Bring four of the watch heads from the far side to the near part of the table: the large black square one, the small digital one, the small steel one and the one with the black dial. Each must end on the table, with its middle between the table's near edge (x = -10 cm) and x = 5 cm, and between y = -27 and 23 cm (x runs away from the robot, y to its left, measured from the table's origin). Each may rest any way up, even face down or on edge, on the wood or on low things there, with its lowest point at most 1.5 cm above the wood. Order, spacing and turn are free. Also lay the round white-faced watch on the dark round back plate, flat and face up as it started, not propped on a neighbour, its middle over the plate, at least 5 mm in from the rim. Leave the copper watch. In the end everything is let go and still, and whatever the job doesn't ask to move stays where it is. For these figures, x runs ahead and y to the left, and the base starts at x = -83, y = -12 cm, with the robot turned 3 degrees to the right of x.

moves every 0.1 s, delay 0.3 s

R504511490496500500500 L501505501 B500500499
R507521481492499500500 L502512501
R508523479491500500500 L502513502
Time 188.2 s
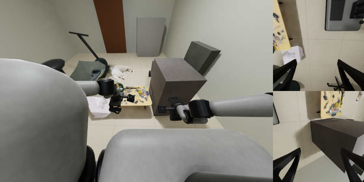C545 R557614323499584555498445584089e610518268 L470614324501600498500498400089e414527271

R509522482492500500500 L502513502
R508524480491499500500 L503513501e505501508
R511528475489499499500 L502514501e505500508
R506518484493499500500 L504507501
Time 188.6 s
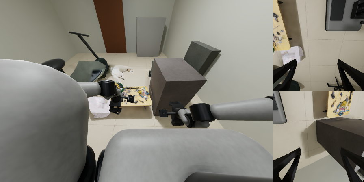C545 R559620316499588547499453588089e610519267 L470617325501600498500498400089e414529272

R505518485494499500500 L505505505
R507523481492499500500 L504510502
R511529474489499500500 L504512503
R505518483493499501500e503509498 L504509501
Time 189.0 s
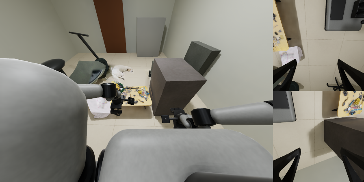C545 R563629309499593537499463593089e610520267 L469621324500600497500497400089e415530274

R504518485493499500500e503510499 L504509502
R506522480491499500500 L503510503
R509527476490499500500 L503513503e504504507
R506518485493499500500 L503509502e504501506
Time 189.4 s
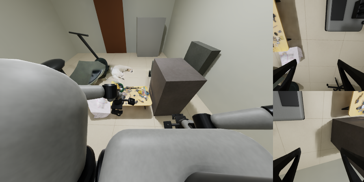C545 R567638300500597525499475597089e611523267 L470624325500600497500497400089e416532276

R504519482492499501500 L504509499
R505523480491498501500 L505509502
R509528475490499500500 L504512502
R503518483493499501500e502513500 L504509501
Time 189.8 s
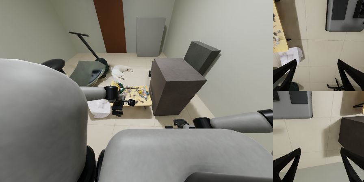C545 R571646293500599514500486599089e612527267 L470628326500600498500498400089e417534278

R502518482492499501500e502514500 L504510500
R506522482492499501500 L504511501
R510527476490499500500 L504513502
R504519484493498500500 L504510502
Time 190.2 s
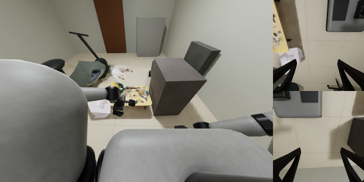C545 R574655284500600502500498600089e612532269 L470631327500600498500498400089e418536279

R500518487493498501500 L504509502
R504522484492499501500 L504510503
R509527478490499501500 L503512503
R503518483493499501500 L504509502
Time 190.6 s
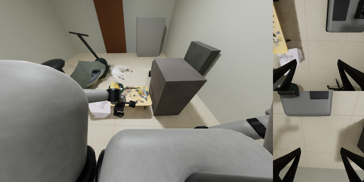C545 R578664276500600490500510600089e612537270 L471635328500600497500497400089e418538280

R502518486493499501500 L504509503
R503523483492499501500 L504510504
R507527478490500500500 L504512503
R501518482492500501500 L504509502
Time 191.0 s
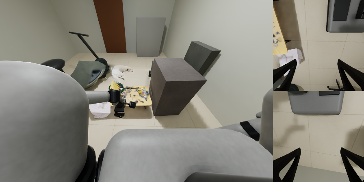C545 R582672268501598479500521598089e611543271 L471638328500600497500497400089e419541281

R500518485493499502500 L504509502
R503523483491499502500 L504510503
R508527478490500500500 L504512503
R501518483493500501500 L504509502
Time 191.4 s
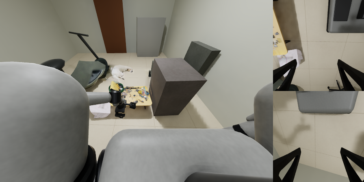C545 R586680260501595468500532595089e610551272 L471642329500600497500497400089e420543282

R499518484493499502500 L504509503
R503523482491499502500 L504510503
R507527478490499501500 L504512503
R501518483493499501500 L504509502
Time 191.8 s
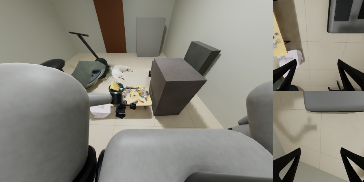C545 R590689253501591458501542591089e607559273 L472645330500600497500497400089e421546283

R499518484493499501500 L504509503
R502523483491499502500 L504510503
R507527479490499501500 L504512503
R501518481493499501500 L504509501
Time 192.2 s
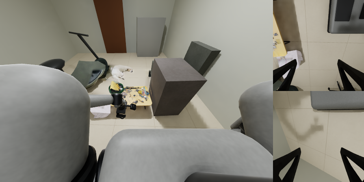C545 R593697245500585447501553585089e604567272 L472648331500600497500497400089e422548284

R498518482493499502500 L505509502
R501523482491499502500 L505510503
R506527478490499501500 L504512503
R499518480492499501500 L504509502
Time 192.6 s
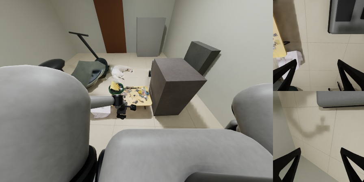C545 R597705237500579438501562579089e599577270 L472652332500600497500497400089e423551285

R495518479492499502500 L504509502
R492520489494499503500 L505510503
R497516484493499501500 L504508502
R481514477492500505500e504518474 L504508501
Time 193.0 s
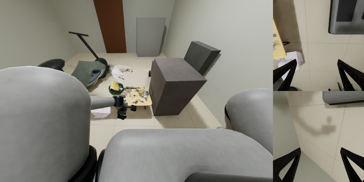C545 R601714230500571430502570571089e590589267 L472655333500600497500497400089e424553285

R496513480493499503500e515515459 L504506502
R512506484495498499500 L503504500
R517501485496498497500e504507476 L504502501
R507511484494499500500 L504506502
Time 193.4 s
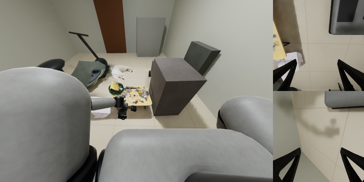C545 R598721227497566425500575566089e583599263 L473658333500600497500497400089e425555286

R499512488495499502500 L503506502
R495519484494498502500 L503510501
R492515484494499502500 L503508499
R496519483494500501500 L503510500
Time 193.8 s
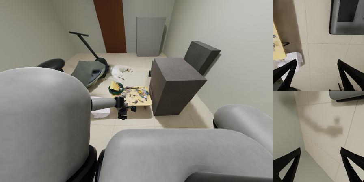C545 R606722223500562422502578562089e585603252 L473659333500600498500498400089e425556286

R497517490495500502500 L500509498
R498514495496500502500e492523500 L500508497
R501517490496499500500e491525497 L501511498
R500516491495500501500 L500510497
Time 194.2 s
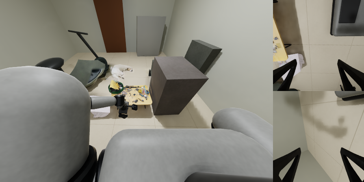C546 R609720218502556417501583556089e583605248 L476654334501600499500499400089e426553285

R499519483494499501500 L500512497
R501518491495500501500 L500511496
R505519485494499500500 L500514496
R505516488493500501500 L500511496
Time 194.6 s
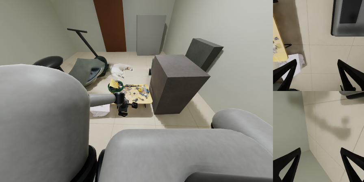C545 R610717213501551414500586551089e582605246 L476648334502600500500500400089e425549283

R502512492495501501500 L500510496
R504516489496500499500 L500512498
R505514491495500500500 L500510497
R505518484493499500500 L501512497
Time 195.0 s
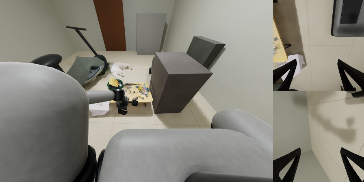C546 R612713208500545411500589545089e584604246 L478641336502600500499500400089e426544285

R506517491494500501500 L500511497
R506519485494499500500 L500514497
R506517489494500500500 L500511498
R503513492495500500500 L500510497
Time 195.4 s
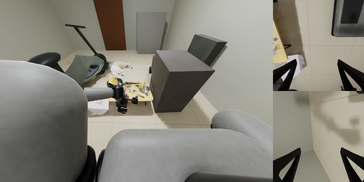C545 R611713206501540408500592540089e582607246 L475638336501600499500499400089e422544285

R504515487496499500500 L500511498
R505514491495500501500 L500509497
R506517484494499500500 L501512498
R505516489494501500500 L500511499
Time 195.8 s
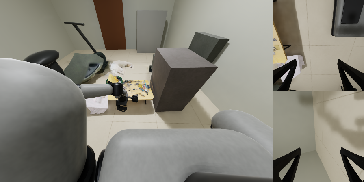C545 R615708198500534406501594534089e585605242 L479630335501600499498499400089e424538284

R505519485494499500500e500529489 L501513499
R505516489494500501500e502529492 L500510499
R503513492495501500500 L500509498
R504516489496499499500 L500511499
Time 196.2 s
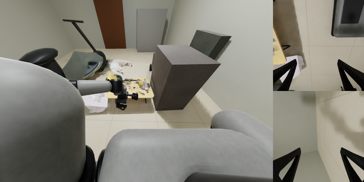C546 R612706190500527404501596527089e581607238 L474626332501600499498499400089e419537279

R502517492495500501500 L501509499
R504519486494499501500 L502511499
R504517489494500501500 L501510499
R505519485494499500500 L500513498
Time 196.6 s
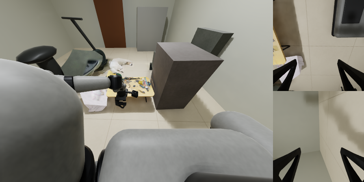C546 R616701188499521402501598521089e583605238 L475618334501600499499499400089e420532280

R504518492494501501500 L500510499
R503513493495501501500 L500509498
R506520488 L501511499
R508525482501499499500 L501514499
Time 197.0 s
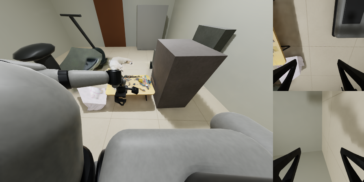C546 R620699186501514401501599514089e586607238 L477614337501600499499499400089e422530280

R506521485499500500500 L502511499
R505523486 L501512499
R505521492 L501510499
R506520488 L501511499
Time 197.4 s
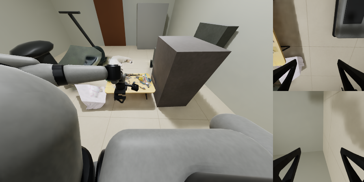C545 R626693179502511401501599511089e590604234 L478605335501600499500499400089e424524276

R504521487 L502511498
R504520489 L501510499
R503517490 L501510498
R501514492 L501508498
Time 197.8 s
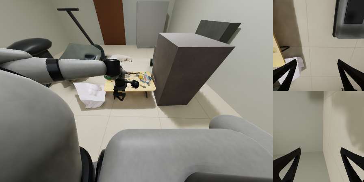C546 R627691176501510400501600510089e591603234 L479598338501600499499499400089e424520279

R500511493 L501506498
R500509494 L501505497
R500508495 L501504497
R500507496 L501504498
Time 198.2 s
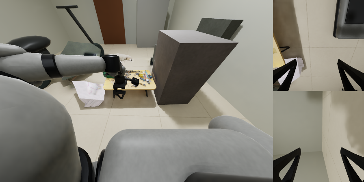C546 R628689171502510400501600510089e590602231 L477594336501600499500499400089e423518276

R499507496 L501504498
R499507496 L501504498
R500507496 L501504498
R499505497 L501503497
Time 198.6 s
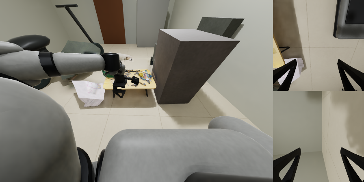C546 R627690169503510401501600510089e588603229 L474594334501600499501499400089e420519273

R498503498 L500502497e502498499
R498502499 L501501497e502497499
R498503501
R499504505e501500498 L500503500
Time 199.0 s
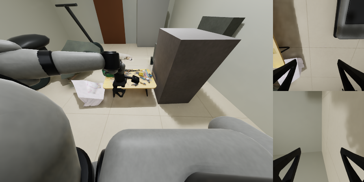C546 R631687169502509400501600509089e592601231 L478590336501600499500499400089e424516275

R499504504e501500496 L500502500
R499502502e500500493
R503500500e499501491
R501497497
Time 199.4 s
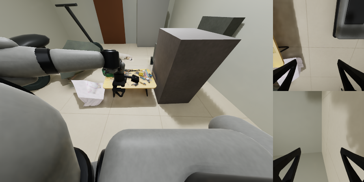C546 R630687169501510400500600510089e592601232 L478590336501600498501498400089e424515275

R495500497
R496501499
hold
hold
